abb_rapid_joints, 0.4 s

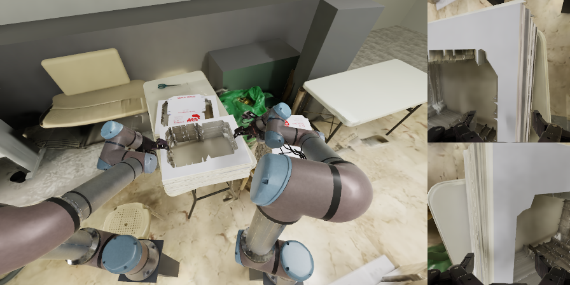R joints 77 -80 112 -128 -58 -20, 580 -152 172, 22 50 -84, -22 86 45, 88. L joints 81 -95 130 -145 -110 -28, 468 272 173, 27 -40 -88, -22 86 -46, 82. Camera -74 -39 958, 62 4 -79, 3 -100 -2
T_ROB_R: MoveAbsJ [77.1,-80.1,111.9,-128.4,-57.7,-19.7], vmax, fine, tool0;
T_ROB_R: g_MoveTo 87.5;
T_ROB_L: MoveAbsJ [81.1,-94.7,129.9,-145.5,-110.4,-28.2], vmax, fine, tool0;
T_ROB_L: g_MoveTo 82.2;

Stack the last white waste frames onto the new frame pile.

T_ROB_R: MoveAbsJ [77.1,-80.1,111.8,-128.4,-57.7,-19.7], vmax, fine, tool0;
T_ROB_R: g_MoveTo 87.6;
T_ROB_L: MoveAbsJ [81.3,-95.4,129.5,-144.5,-110.4,-28.0], vmax, fine, tool0;
